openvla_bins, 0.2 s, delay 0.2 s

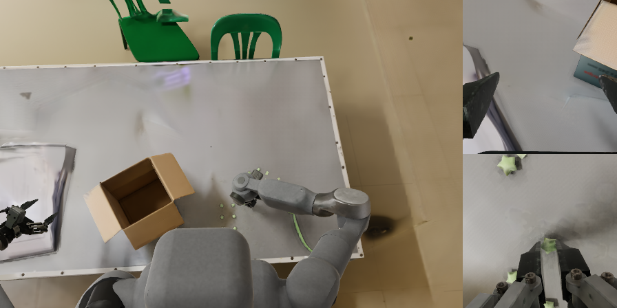R 57 210 1473, 2 33 94, 83 53 -20, 15. L -635 181 1195, 37 -42 83, 87 47 -15, 88. Camera 1453, 1 -39 -92

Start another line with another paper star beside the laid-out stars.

128 128 128 128 128 128 39 128 128 128 128 128 128 255
